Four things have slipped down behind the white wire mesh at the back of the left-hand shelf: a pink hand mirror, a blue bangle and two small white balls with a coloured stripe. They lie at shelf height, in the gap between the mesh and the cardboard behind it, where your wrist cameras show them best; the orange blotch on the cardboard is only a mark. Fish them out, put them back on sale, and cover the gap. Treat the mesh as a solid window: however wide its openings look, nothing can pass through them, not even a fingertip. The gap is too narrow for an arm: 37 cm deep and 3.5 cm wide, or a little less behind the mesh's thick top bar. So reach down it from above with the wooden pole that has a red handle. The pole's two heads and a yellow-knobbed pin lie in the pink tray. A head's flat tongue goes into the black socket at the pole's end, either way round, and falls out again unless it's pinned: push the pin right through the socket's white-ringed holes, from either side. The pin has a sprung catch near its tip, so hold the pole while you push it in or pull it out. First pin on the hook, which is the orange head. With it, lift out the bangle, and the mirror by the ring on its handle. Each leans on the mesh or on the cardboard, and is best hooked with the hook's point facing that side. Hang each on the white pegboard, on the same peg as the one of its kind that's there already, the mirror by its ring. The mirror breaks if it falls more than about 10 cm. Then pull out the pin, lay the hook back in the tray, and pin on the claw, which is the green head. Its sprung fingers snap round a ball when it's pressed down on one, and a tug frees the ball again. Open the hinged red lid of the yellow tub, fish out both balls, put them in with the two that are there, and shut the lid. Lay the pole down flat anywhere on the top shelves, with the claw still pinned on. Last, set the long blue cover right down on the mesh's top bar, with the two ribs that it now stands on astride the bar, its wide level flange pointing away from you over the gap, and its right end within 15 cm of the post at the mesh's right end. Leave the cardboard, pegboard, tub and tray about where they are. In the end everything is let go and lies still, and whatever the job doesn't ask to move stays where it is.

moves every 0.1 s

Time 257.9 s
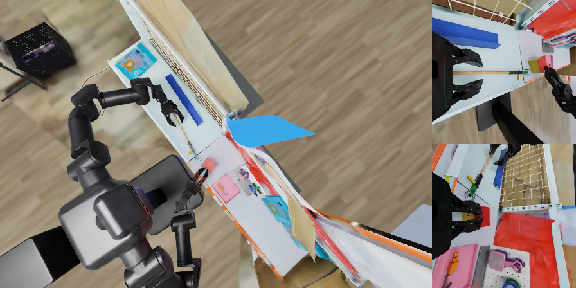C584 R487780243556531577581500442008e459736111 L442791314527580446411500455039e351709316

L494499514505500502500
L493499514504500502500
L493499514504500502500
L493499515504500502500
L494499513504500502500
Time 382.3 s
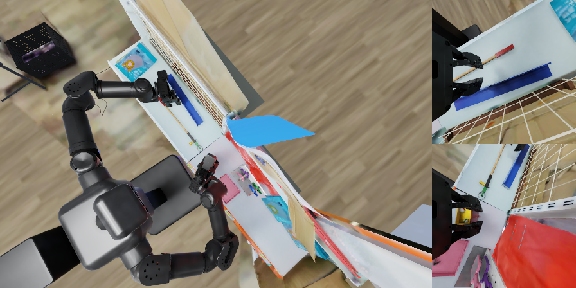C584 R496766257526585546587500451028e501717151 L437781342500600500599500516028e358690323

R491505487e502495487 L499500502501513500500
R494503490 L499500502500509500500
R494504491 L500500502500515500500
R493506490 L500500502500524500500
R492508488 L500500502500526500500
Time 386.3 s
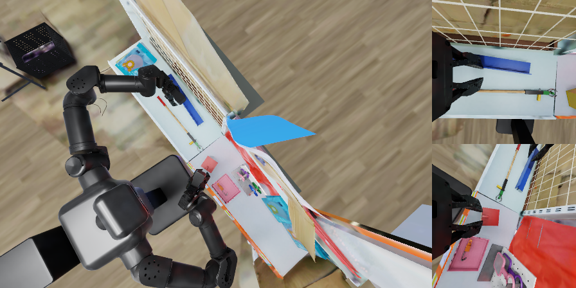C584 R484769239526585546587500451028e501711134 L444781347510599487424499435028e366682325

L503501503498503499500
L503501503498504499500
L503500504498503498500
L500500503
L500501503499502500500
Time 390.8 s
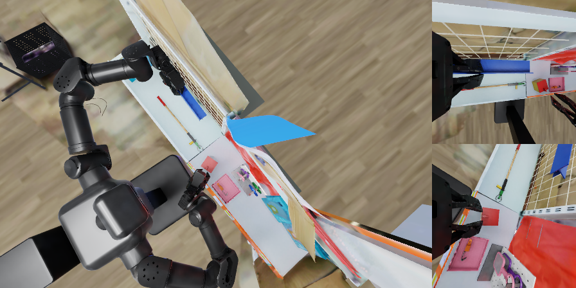C584 R484769239526585546587500451028e502709135 L455735343514596477418498442004e368671325

L513443496
L513444496501499498496
L513444496501498499496
L513444496
L513443496500498498496
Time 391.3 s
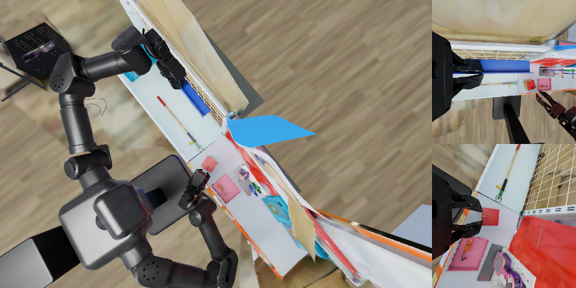C584 R484769239526585546587500451028e502709135 L460711341514596478419498441004e373663324

L512444497500498498496e514468491
L508465498e507476493
L501485503
L499498502
hold
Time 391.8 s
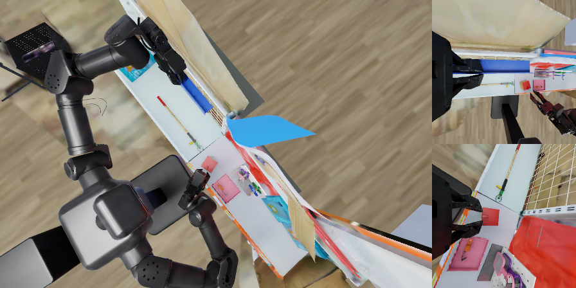C584 R484769239526585546587500451028e502709135 L462697340516596478420499440004e377655321

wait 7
L505500503
L510500507
L512502508
L511502508
L511502508e514491495
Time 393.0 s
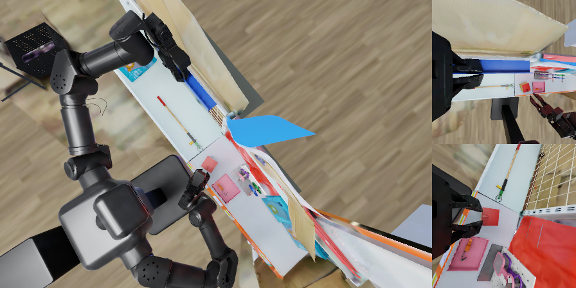C584 R484769239526585546587500451028e502709135 L467697343516596477420499440004e383653320

L510502507e514490494
L507501510
L507500508
L507502506
L506503504
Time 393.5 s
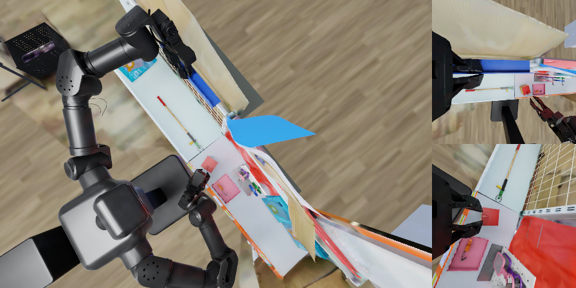C584 R484769239526585546587500451028e502709135 L472697347516596478420500439004e388651319

L506502503500500501496e511494495
L506501503e511493495
L504500506
L503501505
L503502503
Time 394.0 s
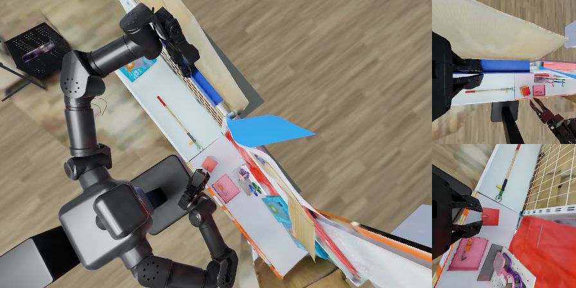C584 R484769239526585546587500451028e502709135 L474697348516596479420500439004e393649317

L504503503
L504502502
L504502502e508495496
L504501502e509495495
L502501506
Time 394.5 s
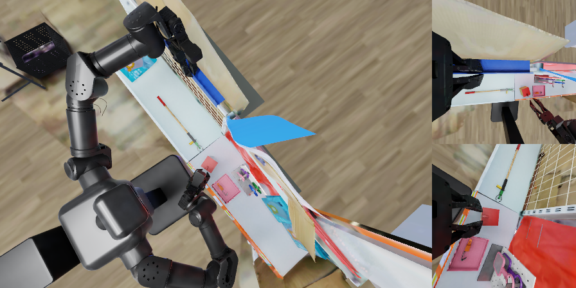C584 R484769239526585546587500451028e502709135 L476698349515596478420499440004e396649315

L503500504
L504502503
L504502503
L503502501
L501502500
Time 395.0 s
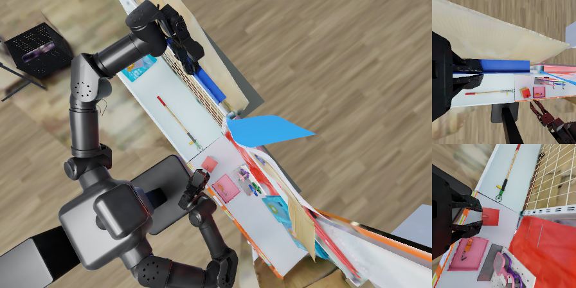C584 R484769239526585546587500451028e502709135 L478697351516596479421499439004e399649315

Le502497498
Le502496498
L499500502
hold
hold
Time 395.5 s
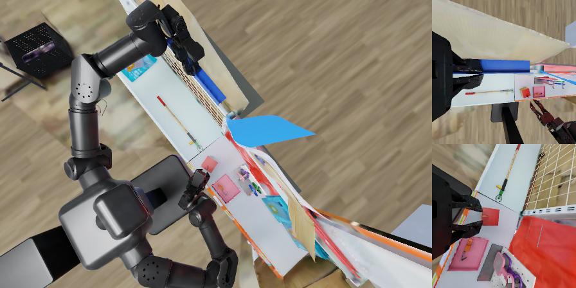C584 R484769239526585546587500451028e502709135 L478698351515596478420499440004e400648314

hold
L500502500
L500504500
L499506500
L499506500
L499506500
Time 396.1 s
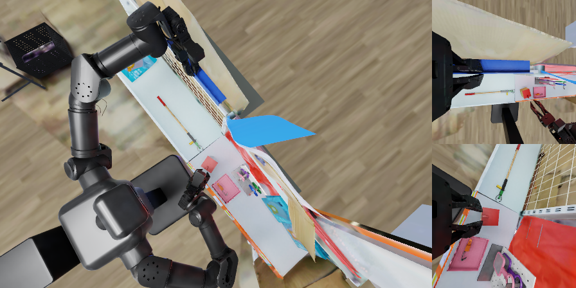C584 R484769239526585546587500451028e502709135 L478699351516596478420499440004e399648314

L499506500
L499507500
L500507501e501497498
L500507501e502496498
L498505503
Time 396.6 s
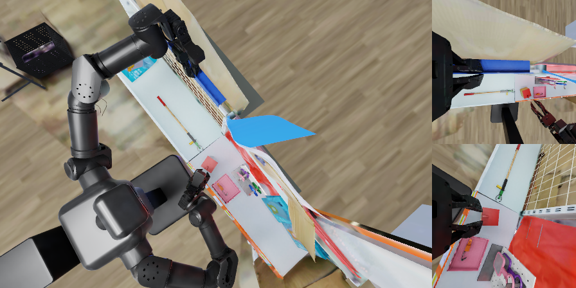C584 R484769239526585546587500451028e502709135 L478702350515596478420499440004e399648314

L499505502
L500506501
L500506501
L500507501
L500507501
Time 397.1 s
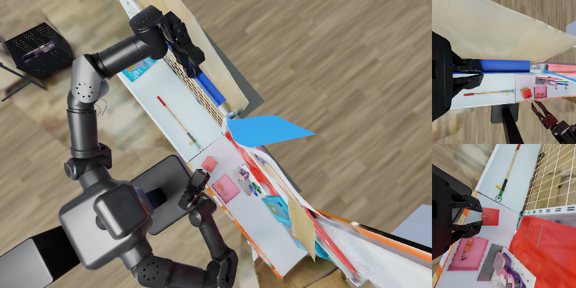C584 R484769239526585546587500451028e502709135 L478704350515596478420499440004e398648314

L500500500
L500500500
hold
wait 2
L500500500500500500526
L500500501500500500526
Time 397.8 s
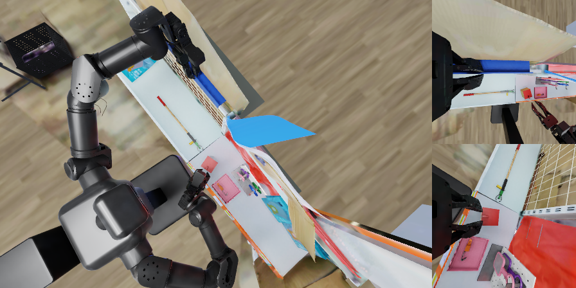C584 R484769239526585546587500451028e502709135 L478704350515596478420499440013e398648315

L500501500500500500522
L500501500500500500509
hold
hold
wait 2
L497489498
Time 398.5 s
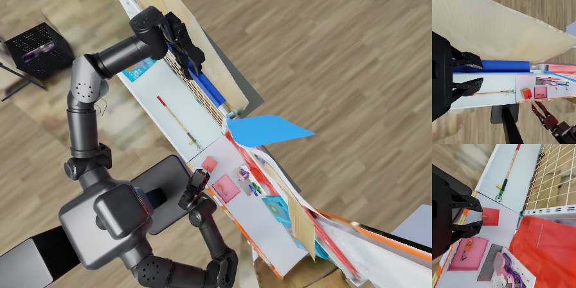C584 R484769239526585546587500451028e502709135 L478703350515596478420499440028e398648314

L496477497
L491476492
L487483488
L486490489
L489495492
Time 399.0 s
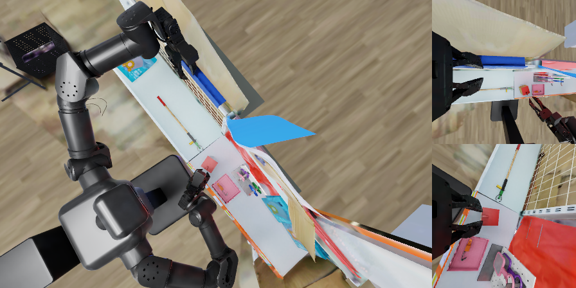C584 R484769239526585546587500451028e502709135 L473695346516596478420499439028e391643314

L491498494
L492498494
L493498495e492492496
L493498495e493491496
L494499497
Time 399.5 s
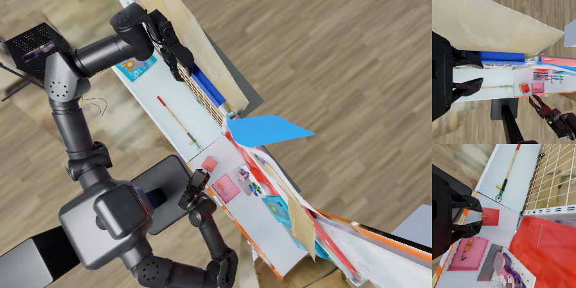C584 R484769239526585546587500451028e502709135 L469694344516596478420499440028e386640313

L495499497
L495499497
L495499497
L496500497
L496500497
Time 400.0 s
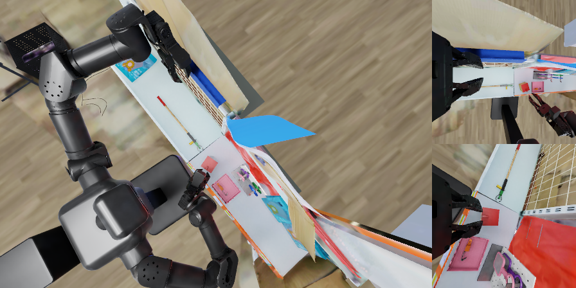C584 R484769239526585546587500451028e502709135 L467694342516596478420499440028e384639313

L496499497
L495499497
L495500497e496493496
L496500497e497493495
L495499498
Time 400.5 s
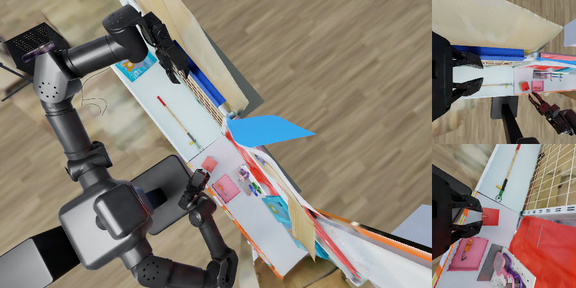C584 R484769239526585546587500451028e502709135 L465693341516596478420499440028e381637312

L495499497
L495499497
L497500498
hold
hold
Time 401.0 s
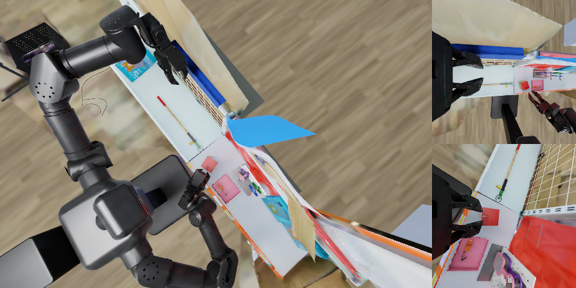C584 R484769239526585546587500451028e502709135 L464693340516596478420499440028e379637312

hold
hold
hold
hold
hold
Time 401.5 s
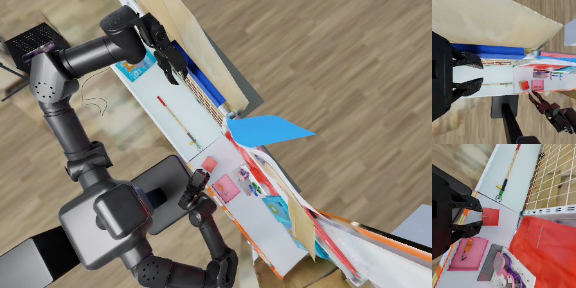C584 R484769239526585546587500451028e502709135 L464693340516596478420499440028e379637312

hold
hold
hold
hold
hold
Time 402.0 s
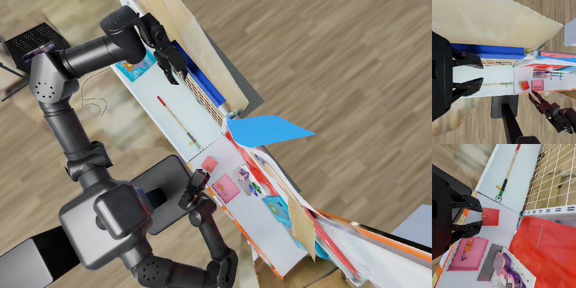C584 R484769239526585546587500451028e502709135 L464693340516596478420499440028e379637312

done
